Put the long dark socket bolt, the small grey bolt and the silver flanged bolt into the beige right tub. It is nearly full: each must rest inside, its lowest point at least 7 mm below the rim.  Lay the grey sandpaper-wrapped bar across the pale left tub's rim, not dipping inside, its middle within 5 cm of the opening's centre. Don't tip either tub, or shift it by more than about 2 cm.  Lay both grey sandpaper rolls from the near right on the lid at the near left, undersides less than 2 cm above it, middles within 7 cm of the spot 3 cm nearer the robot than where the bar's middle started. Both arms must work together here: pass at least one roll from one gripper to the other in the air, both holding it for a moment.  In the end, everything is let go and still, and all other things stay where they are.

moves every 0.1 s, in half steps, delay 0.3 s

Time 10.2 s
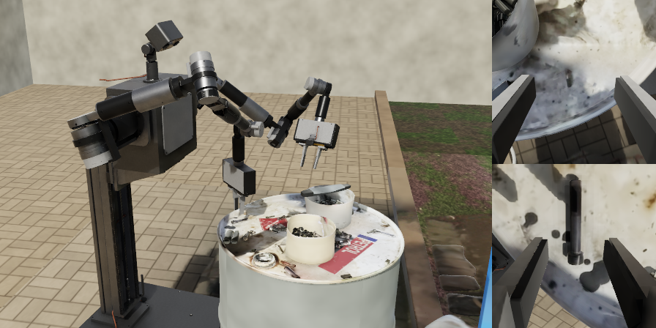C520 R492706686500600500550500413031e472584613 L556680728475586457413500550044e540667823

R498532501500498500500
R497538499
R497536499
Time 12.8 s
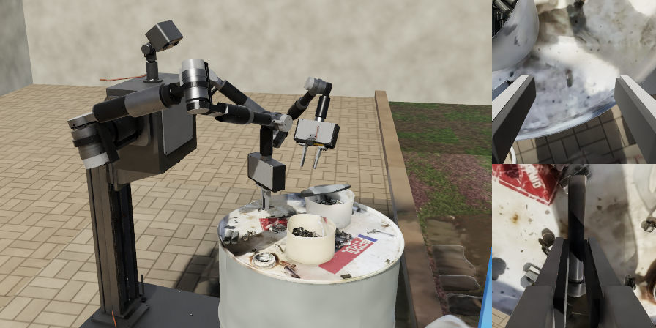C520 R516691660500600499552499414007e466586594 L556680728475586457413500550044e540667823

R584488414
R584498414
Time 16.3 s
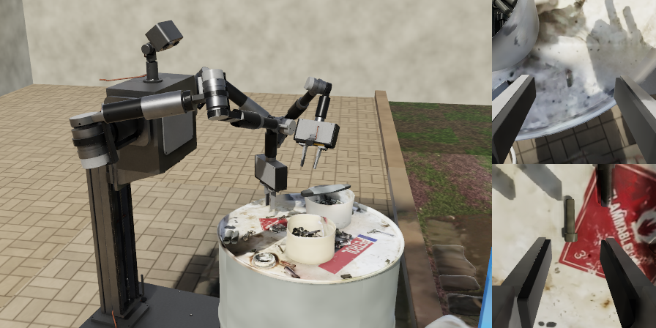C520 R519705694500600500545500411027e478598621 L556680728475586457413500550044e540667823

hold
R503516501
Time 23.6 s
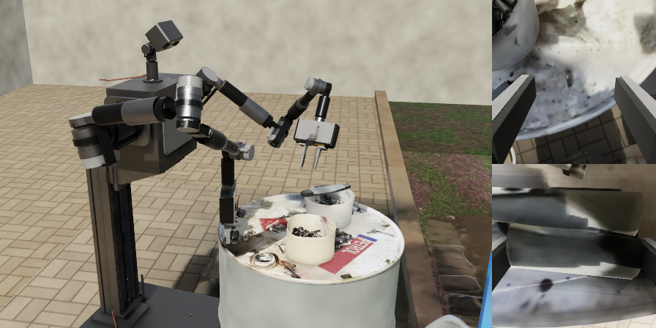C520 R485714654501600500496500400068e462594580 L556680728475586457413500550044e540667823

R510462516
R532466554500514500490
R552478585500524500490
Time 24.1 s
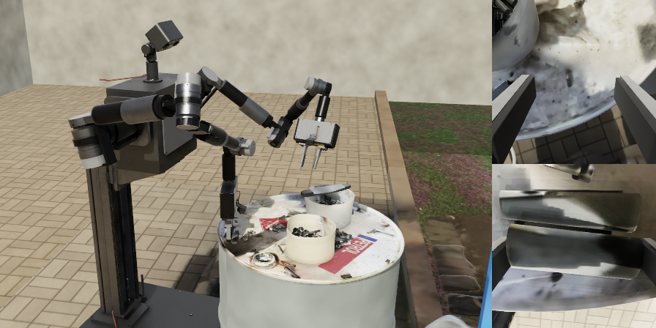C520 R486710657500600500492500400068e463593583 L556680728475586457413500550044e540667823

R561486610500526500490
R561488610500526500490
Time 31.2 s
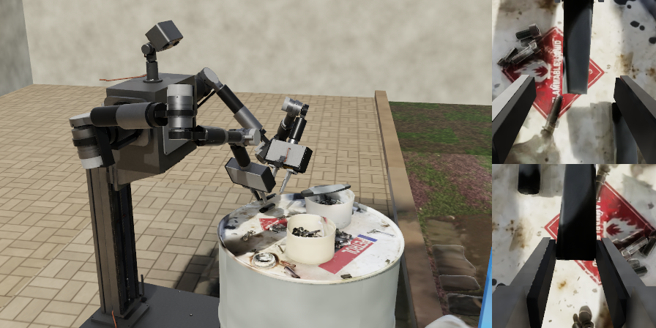C520 R512693681531586539579499439022e458598573 L523690694464582455422500562044e531679799

L500500500500500500482
L500500500500500500485
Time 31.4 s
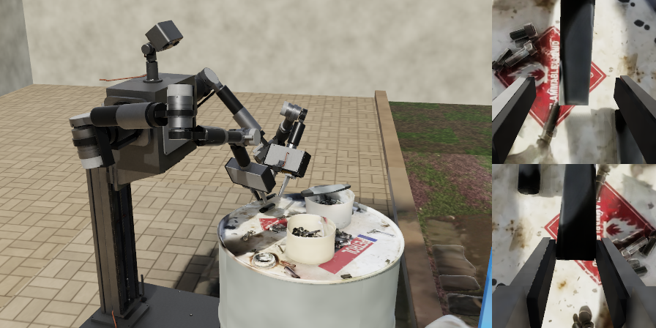C520 R512693681531586539579499439022e458598573 L522693693464582455422500562031e530681799

L500500500500500500485
L500500500500500500485
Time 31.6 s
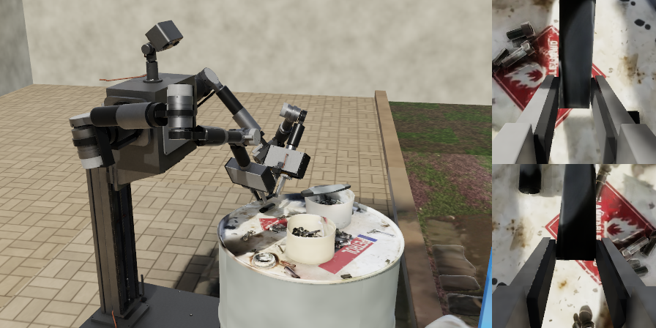C520 R512693681531587539579499439022e458598573 L522694693464581455422500562016e530681799

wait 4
R500500500500500500522
R500500500500500500522
R496486495500500500511 L509508520
R491474488 L520514537
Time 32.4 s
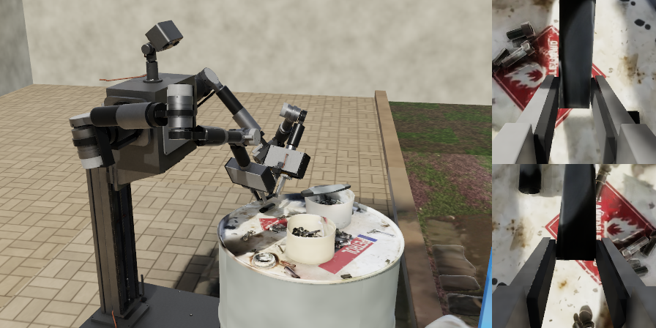C520 R512693681531587539579499439027e458598573 L522694693464582455422500562016e530681799

R482462473 L535526566
R471456462 L545534588
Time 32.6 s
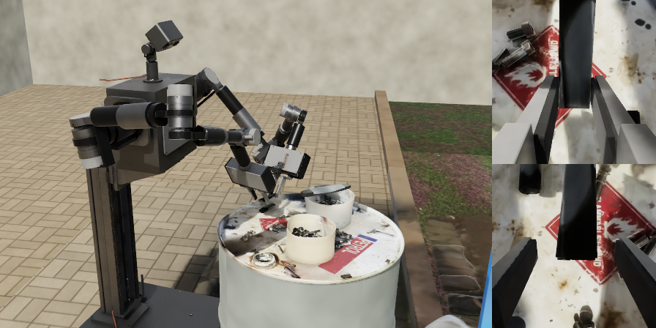C520 R512693681531587539579500438043e458598573 L522694694464581455422500562016e530682799

R462462448 L545548588502498499490
R453472436 L541556577
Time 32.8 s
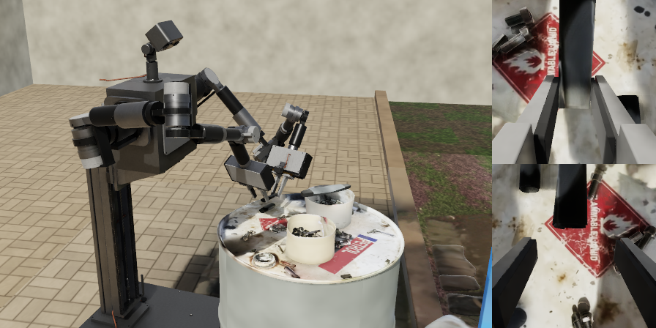C520 R511690679531587539579500438043e455596571 L525696698464581454422500562016e530682804

R457478439 L522558543
R464482449e437478461 L507556514e472530517
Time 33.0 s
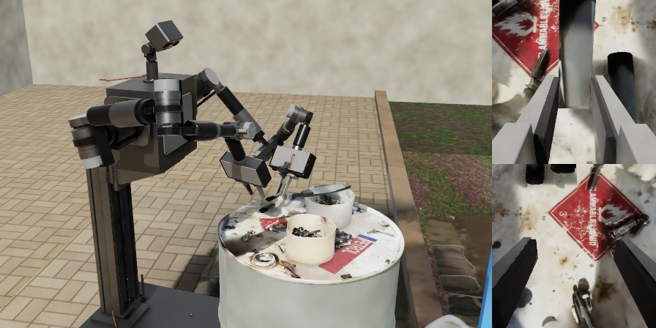C520 R507685674531587539579500438043e450593566 L530700708464582454422500562016e529684812

R477488466e455478476 L499542503e478524504
R487492475 L497526499
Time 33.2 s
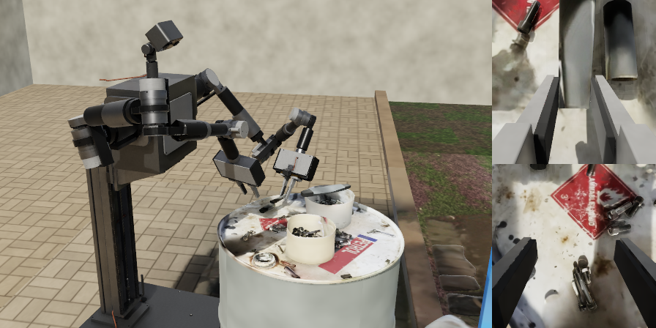C520 R502682668531587539579500438043e443592561 L533706715465582455421500562016e527687819

R491496488 L498512501
R499498496
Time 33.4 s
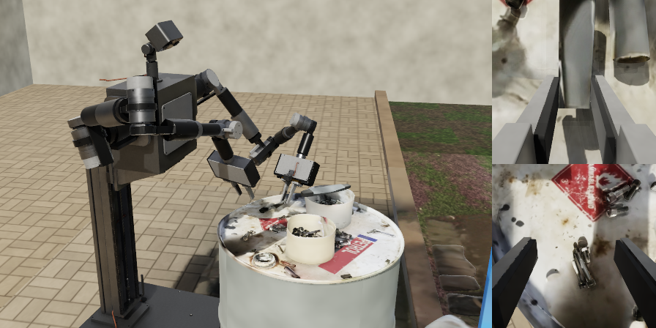C520 R498681663531587539579500438043e437590557 L534711716465582455421500562016e525689820

hold
hold
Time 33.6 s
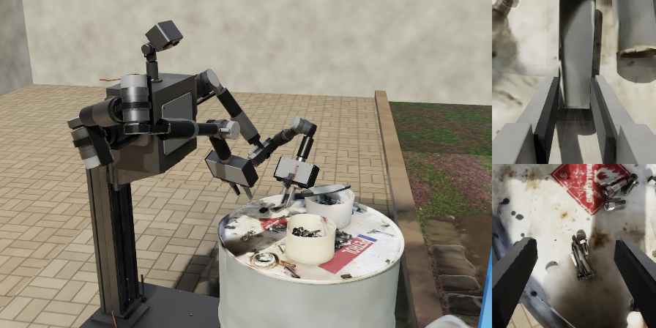C520 R497680661531587539579499438043e435589556 L534713716464582455421500562016e524690820

hold
L500500500500498500519
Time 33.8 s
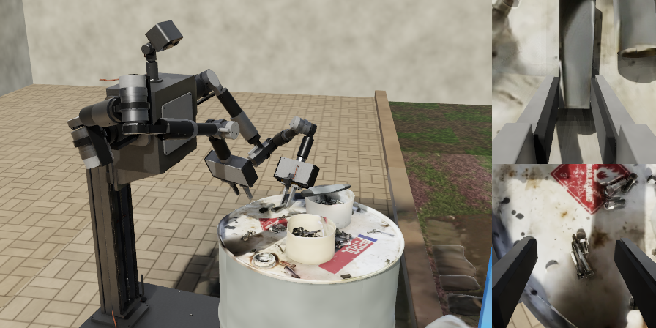C520 R497680661531587539579499438043e435589556 L534713716464582455421500562016e524690820

L500498500500498500519
L505484509500500500507
L514468516
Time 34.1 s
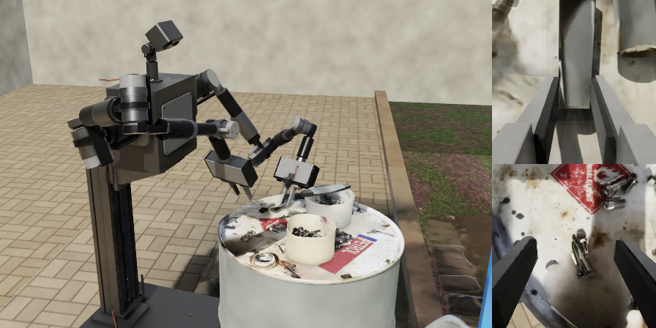C520 R497680661531587539579499438043e435589556 L534713716465582455421500562022e524690821

L529450534
L538436546
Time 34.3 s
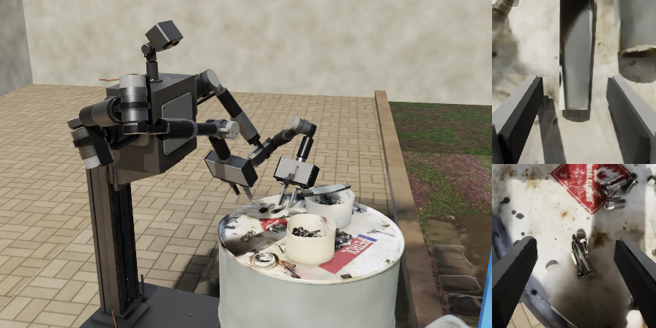C520 R497680661531587539579499438043e435589556 L533713716464582455421500562035e524690821

L542438551
L542446551
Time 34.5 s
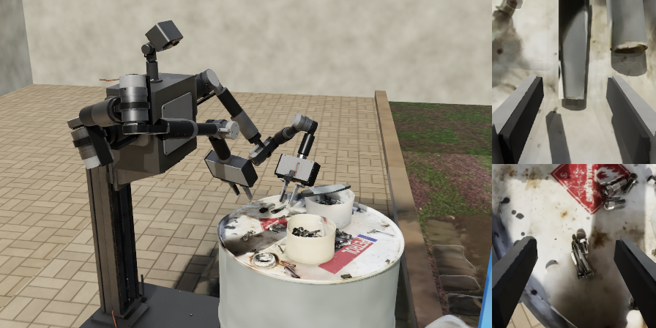C520 R497680661531587539579499438043e435589556 L535709718464582455422500562035e525688822

L531462538
L522474524
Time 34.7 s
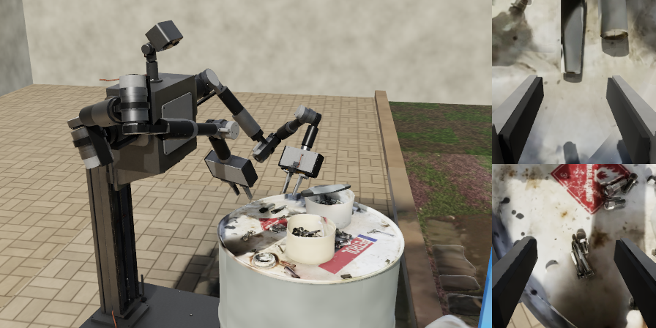C520 R497680661531587539579499438043e435589556 L539703723464582455422499562035e528685824

L510488511
L503496503
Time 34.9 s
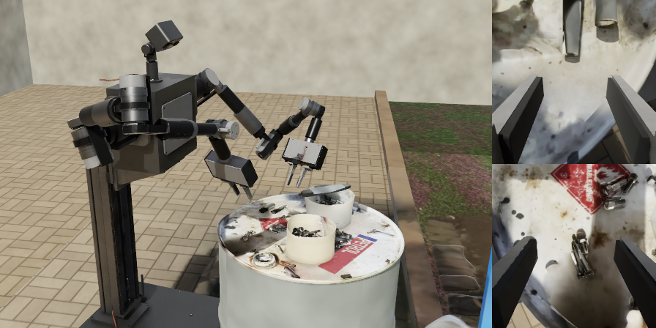C520 R497680661531587539579499438043e435589556 L543697728464582455421500562035e530682827

hold
hold
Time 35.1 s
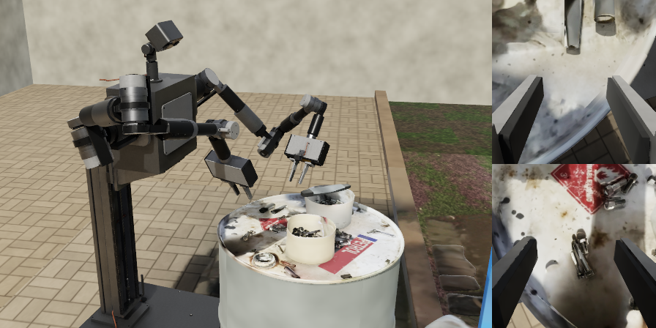C520 R497680661531587539579499438043e435589556 L544696730464582455421500561035e531680828

hold
hold
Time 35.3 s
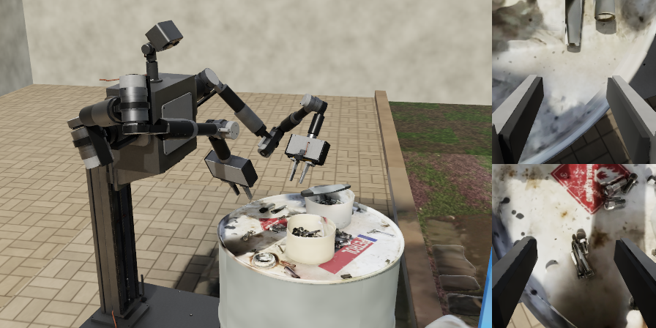C520 R497680661531587539579499438043e435589556 L545695731464582455421500561035e531680828

hold
hold
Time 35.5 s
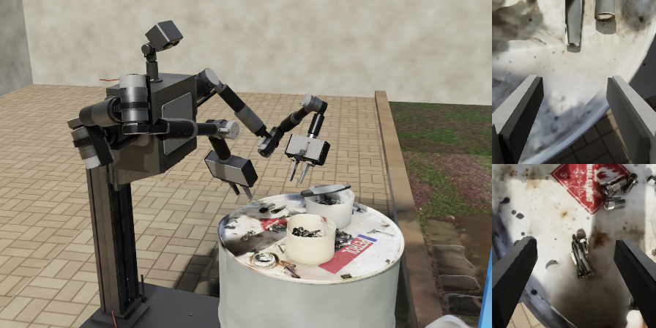C520 R497680661531587539579499438043e435589556 L545695731464582455421500561035e531680828

hold
hold
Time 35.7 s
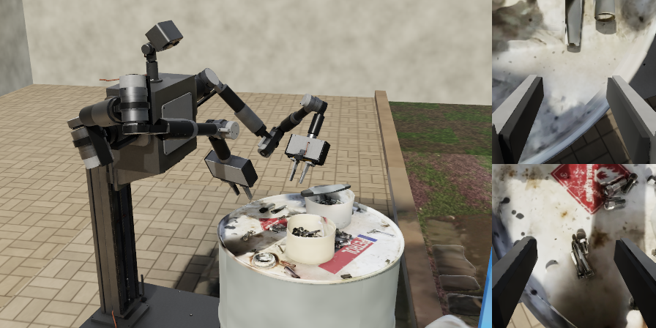C520 R497680661531587539579499438043e435589556 L545695731464582455421500561035e531680828

hold
hold
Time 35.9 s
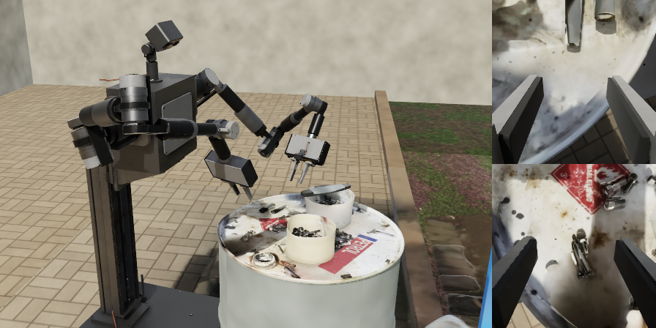C520 R497680661531587539579499438043e435589556 L545695731464582455421500561035e531680828

hold
hold
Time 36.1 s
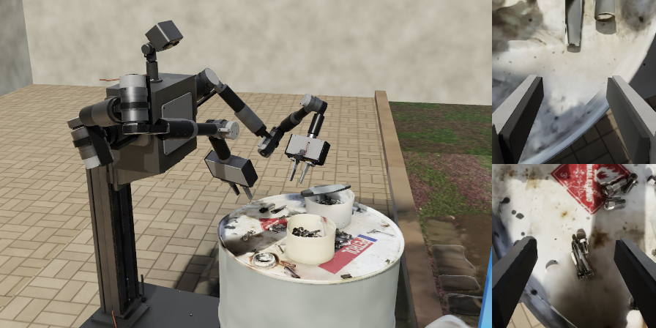C520 R497680661531587539579499438043e435589556 L545695731464582455421500561035e531680828

done
